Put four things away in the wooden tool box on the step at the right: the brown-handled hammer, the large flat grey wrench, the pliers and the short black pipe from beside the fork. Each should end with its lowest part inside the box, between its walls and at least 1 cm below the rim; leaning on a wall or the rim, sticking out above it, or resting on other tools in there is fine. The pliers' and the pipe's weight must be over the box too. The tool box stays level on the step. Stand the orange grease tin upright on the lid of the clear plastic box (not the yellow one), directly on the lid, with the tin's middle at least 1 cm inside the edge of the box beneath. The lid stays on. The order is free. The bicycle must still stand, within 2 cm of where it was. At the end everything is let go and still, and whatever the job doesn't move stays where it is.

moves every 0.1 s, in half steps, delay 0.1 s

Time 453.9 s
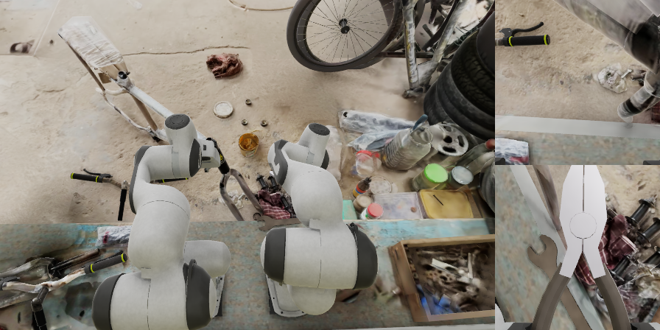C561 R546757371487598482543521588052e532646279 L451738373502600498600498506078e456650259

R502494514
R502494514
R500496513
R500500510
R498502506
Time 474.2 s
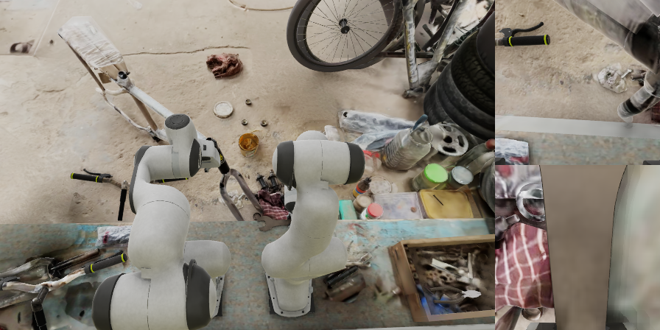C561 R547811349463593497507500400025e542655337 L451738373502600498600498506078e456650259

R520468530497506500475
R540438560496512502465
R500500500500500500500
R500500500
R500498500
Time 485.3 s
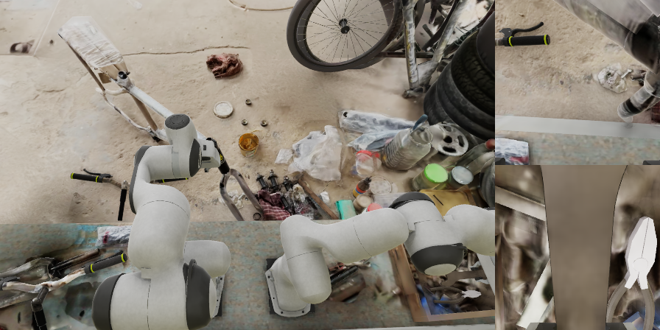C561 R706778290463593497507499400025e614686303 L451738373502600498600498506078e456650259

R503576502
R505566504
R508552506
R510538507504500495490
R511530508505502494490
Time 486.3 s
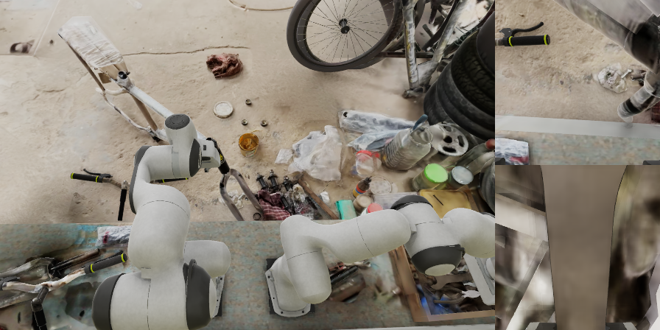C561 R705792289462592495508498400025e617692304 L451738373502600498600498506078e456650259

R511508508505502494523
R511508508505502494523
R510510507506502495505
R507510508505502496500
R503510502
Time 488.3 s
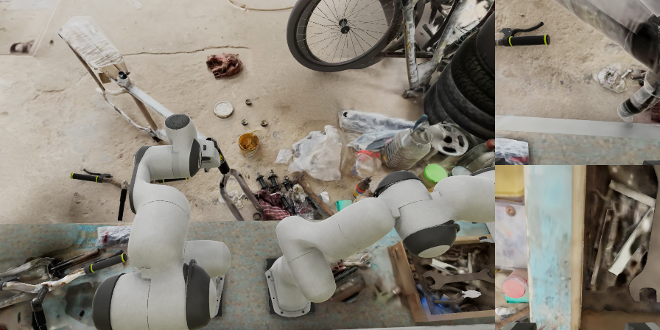C561 R699746322467594500509504400049e601670311 L451738373502600498600498506078e456650259

R469498484491504508500
R472494487492504507500
R477492490494502505500
R484488495
R490490500
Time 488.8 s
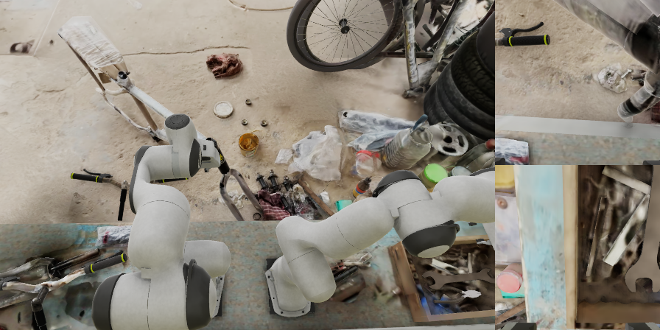C561 R696747319464593498507501400049e600669311 L451738373502600498600498506078e456650259

R495494504
R498500506
R500504503
R502506501
R503504500
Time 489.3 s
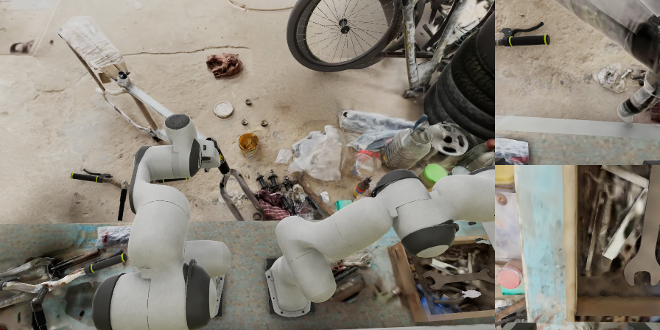C561 R695746320463593497507500400049e598668311 L451738373502600498600498506078e456650259

R506502499
R506502499
R506502499
R506502499
R506502499
R506502499
R506502499
R506502499
R506502499
R506502499
R506502499
R502510517500498497500e501502506
R493532565500494497500e497504523
R475564639499486494500e491508548
R441604724498476493500e481510578
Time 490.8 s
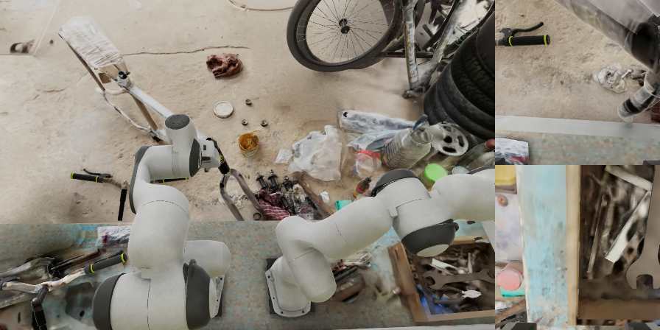C561 R695748325465594497510500400049e598669314 L451738373502600498600498506078e456650259

R441590691498482496500e479506567
R400610731499476494500e467508583
R355628757500472493500e451506594
R379598692502480494500e458500569
R322616724502476494500e443502582
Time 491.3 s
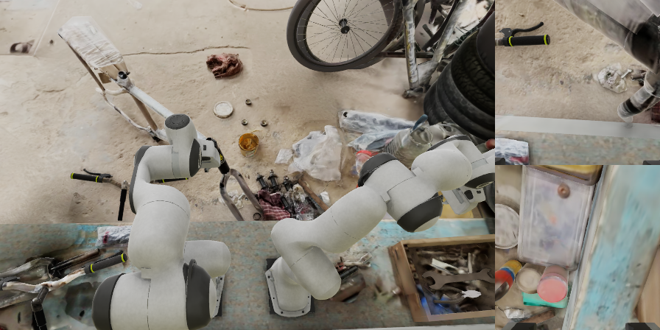C561 R678770371471595490528498404049e594672328 L451738373502600498600498506078e456650259

R370578642504484495500e456498552
R311598673505478494500e440498565
R247618692506472495500e421502578
R289594646505480496500e434500560
R237606645504476495500e415504569
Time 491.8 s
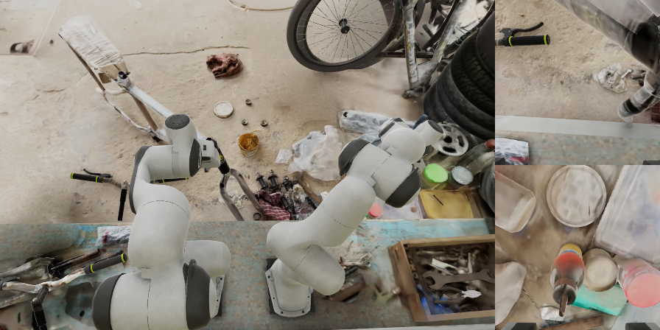C561 R643789407477596487544498410049e584674342 L451738373502600498600498506078e456650259

R324568580505486496500e441498541
R288576575505482496500e430498542
R260578561507480498500e420500542
R310560542506486499500e437498530
R299560530504486498500e430498530
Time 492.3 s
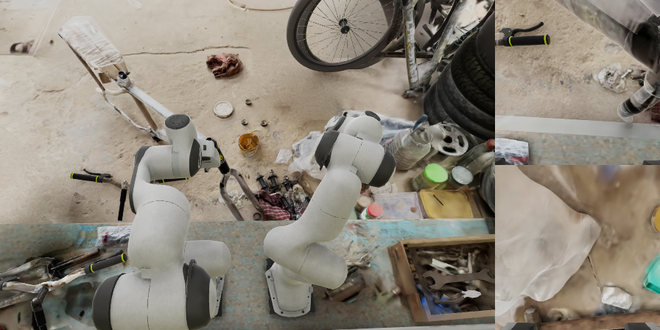C561 R602805425482597486557499418049e571676353 L451738373502600498600498506078e456650259

R328550512504488498500e437498523
R368536502506492499500e452496514
R418520493e471494505
R463508489
R491500488
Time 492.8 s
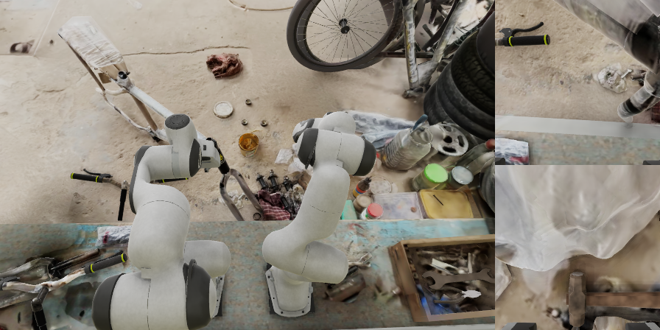C561 R578812429485598486564499423049e562677358 L451738373502600498600498506078e456650259

R500496487
R498496489
R496496489
R493496490
R492494491
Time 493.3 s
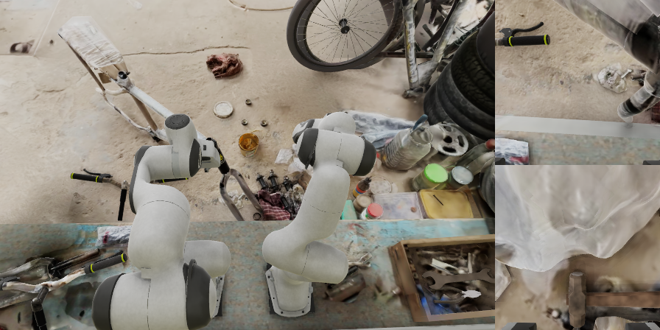C561 R579812428484598487562499421049e562677358 L451738373502600498600498506078e456650259

R495492494
R495492496
R496492499
R497496500
hold
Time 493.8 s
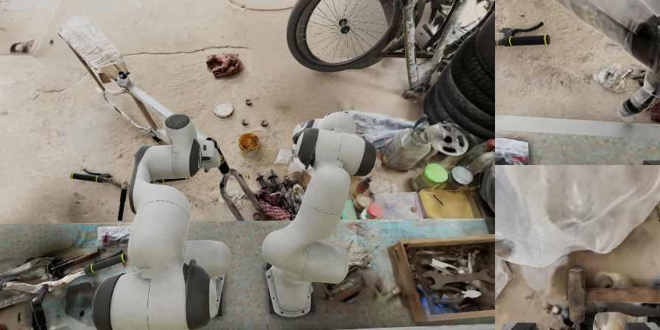C561 R578811427484598487562500421049e561676357 L451738373502600498600498506078e456650259

hold
hold
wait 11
R498524503e503516512
R490578503e508552536
R481646498e514598561
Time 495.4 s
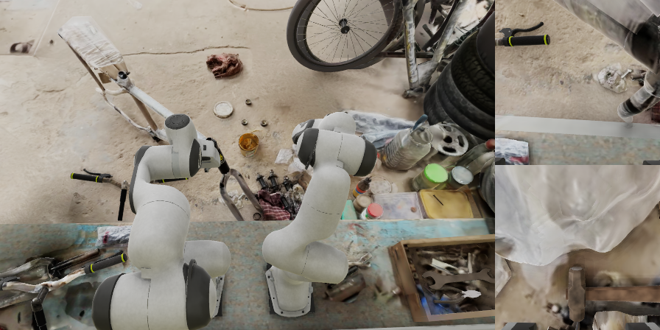C561 R578813426484598487562500421049e562679359 L451738373502600498600498506078e456650259

R472706491e517642580
R468726483e517664580
R472694487e513646565
R486624499e507602540
R498558516
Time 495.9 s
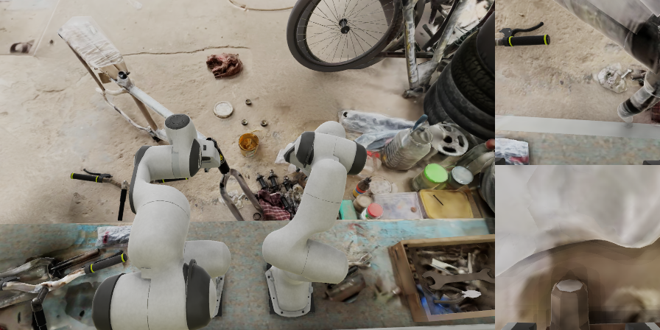C561 R572845420483598486562499421049e564695368 L451738373502600498600498506078e456650259

R503524522e500528510
R503522522
R502518517
R502510514
R502506514
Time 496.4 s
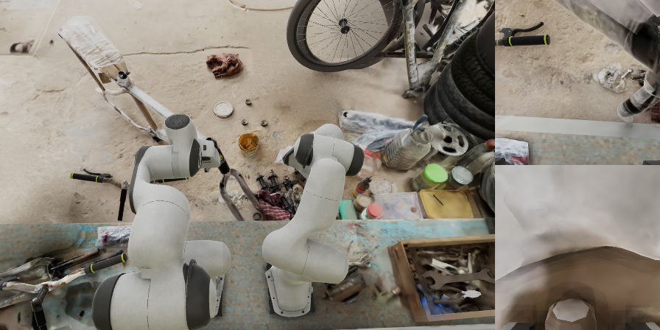C561 R572848421483598486562500421049e564700369 L451738373502600498600498506078e456650259

R502504514
R502502511
R500502507
hold
hold
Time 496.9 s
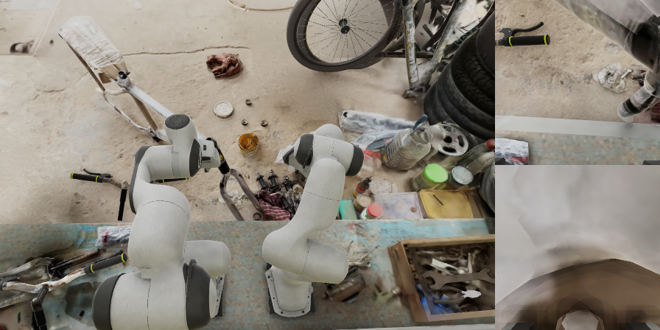C561 R573848423483598487562500421049e564701370 L451738373502600498600498506078e456650259

hold
hold
hold
hold
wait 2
R502500497498500499460
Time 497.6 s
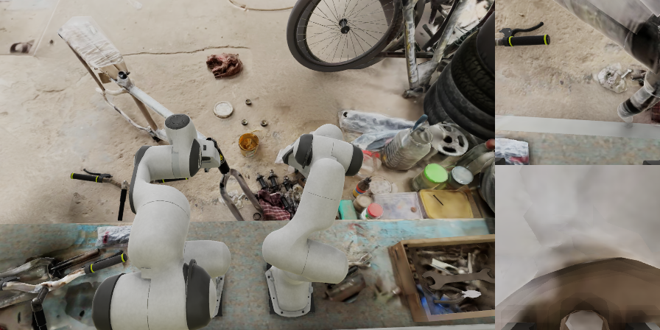C561 R572848423483598487562500421049e564701370 L451738373502600498600498506078e456650259

R502500497498500499460
R501500498498500499466
R501498498500500500475
R501498498500500500475
R501498498500500500475
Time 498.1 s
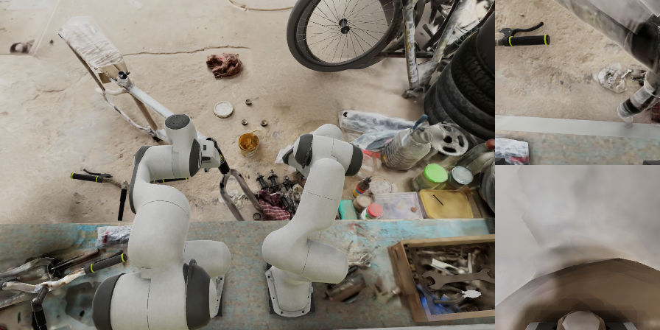C561 R573848423484598487562500421025e564700369 L451738373502600498600498506078e456650259

R517456508
R532414517
R553374523
R567342524
R551366516
R556366505
R561370496
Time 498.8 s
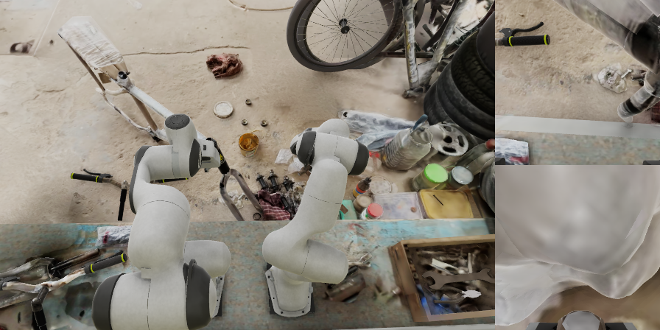C561 R583830430484598489561501421025e565690365 L451738373502600498600498506078e456650259

R574366488
R587358488
R596352490
R602352492
R602354495
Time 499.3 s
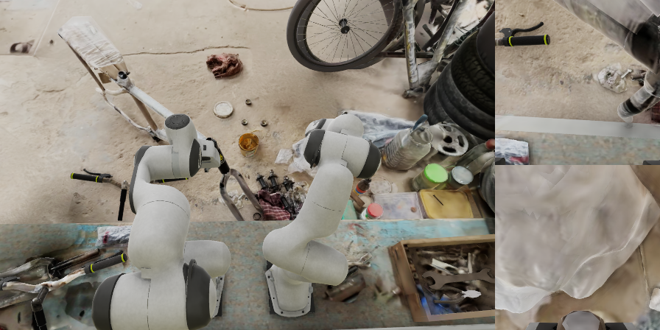C561 R598809430483598489561501421025e568680358 L451738373502600498600498506078e456650259

R604358496
R606364495
R609366495
R612370495
R615370494
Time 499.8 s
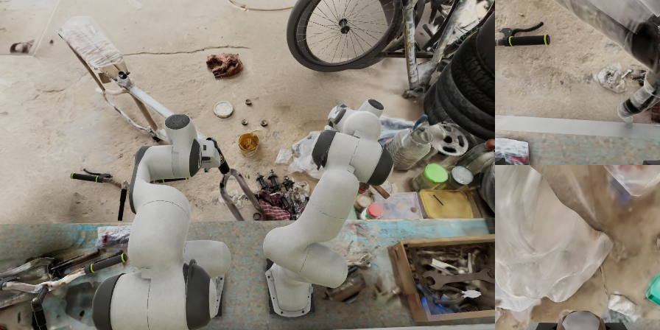C561 R617788431483598489561502421025e572674351 L451738373502600498600498506078e456650259

R582404494
R550436493
R520466493
R506482492496498499490
R503484492494498498490
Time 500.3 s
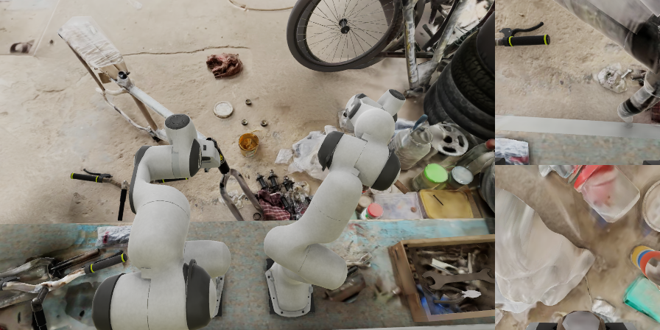C561 R627777431482598490561503421025e574673349 L451738373502600498600498506078e456650259

R505484494
R505484494
R504484498
R504488498
R501492498
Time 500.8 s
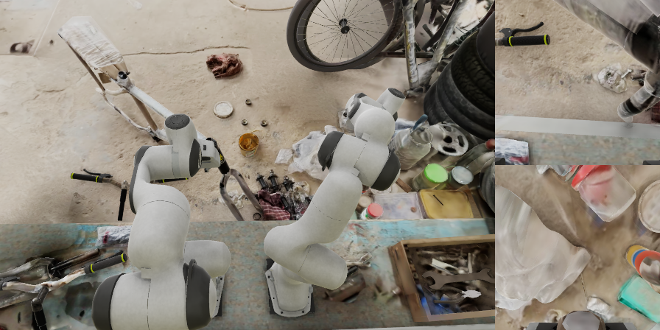C561 R628776431484598487563500422025e574673349 L451738373502600498600498506078e456650259

R500494497
hold
hold
hold
hold
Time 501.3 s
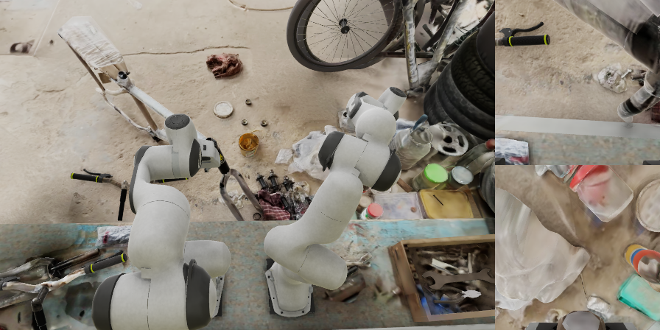C561 R628775431484598487562500421025e575672348 L451738373502600498600498506078e456650259

hold
R503502492502498501490e501498496
R520502477503494500490e508494489
R544502455503490500490e517490478
R571502426504482498490e527482465
R596500397506476499490e536476449
R614498370508470499490e540470435
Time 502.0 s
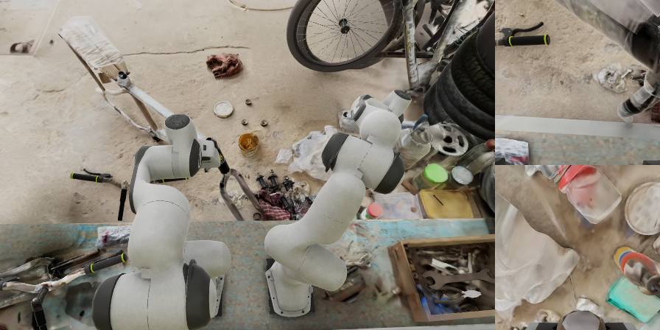C561 R636775423485598485565499424025e578671344 L451738373502600498600498506078e456650259

R622498346510464497490e539464422
R622498326511458496490e536458412
R614498310511454496490e531456403
R602496296511450496490e522454399
R588496288508446496490e513452394
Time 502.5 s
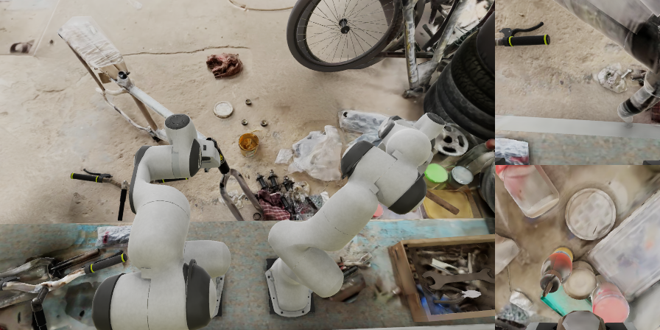C561 R662775390489598485580500440025e586666330 L451738373502600498600498506078e456650259

R572494283508442496490e503452394
R556494284505442496490e493454397
R538494288504442498490e484456402
R522494299502442497490e475458408
R507494312502442497490e468460416
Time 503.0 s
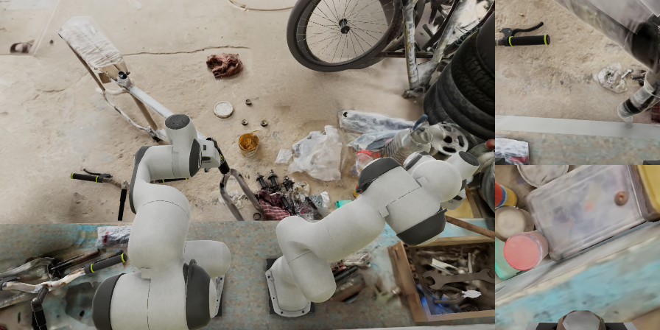C561 R676774347494598482595500468025e588660312 L451738373502600498600498506078e456650259

R497494329501446498490e464464425
R486494349501448498490e462468438
R482494371501454498490e463472449
R480496397501460498490e465476461
R481496425501466498490e469480471
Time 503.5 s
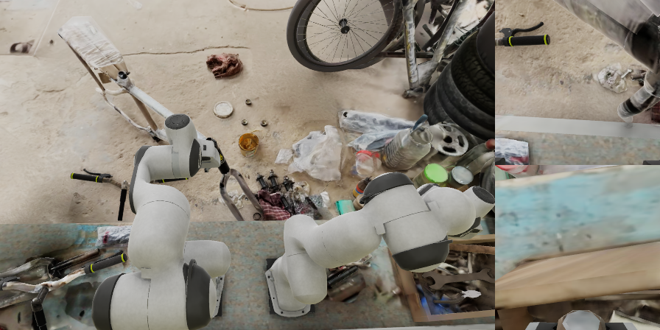C561 R676773316497598479600502494025e584655300 L451738373502600498600498506078e456650259

R485498456502474497490e476486482
R490498483504482495490e483490492
R496498499504486495490
R500498507504490495490
R501498508504492495490
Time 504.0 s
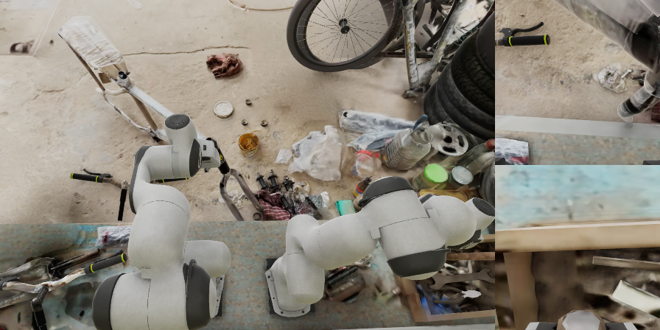C561 R674773310498597477600503502025e582654297 L451738373502600498600498506078e456650259

R502500507505492496490
R502500504505492496490
R500500503505494496490
hold
hold
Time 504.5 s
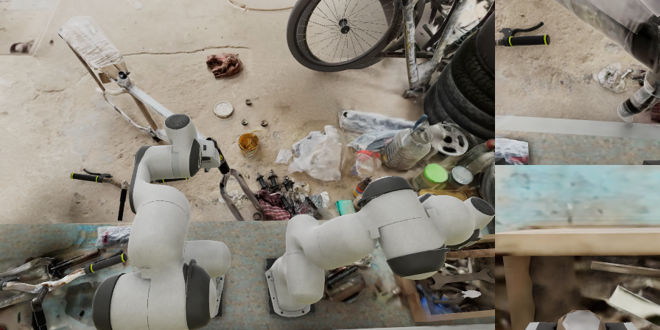C561 R674773311500598479600501506025e581653297 L451738373502600498600498506078e456650259

hold
hold
hold
hold
hold
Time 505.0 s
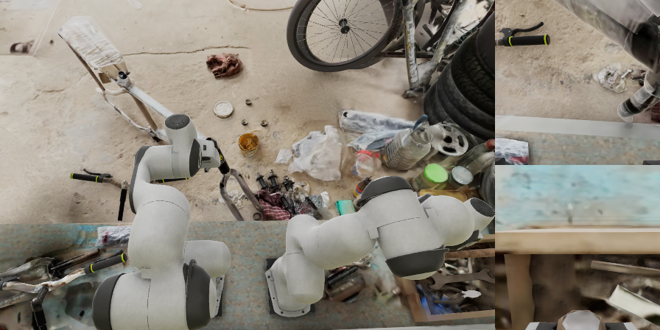C561 R674773311501598480600501506025e581653297 L451738373502600498600498506078e456650259

hold
hold
R502530501
R502560501
R502568501
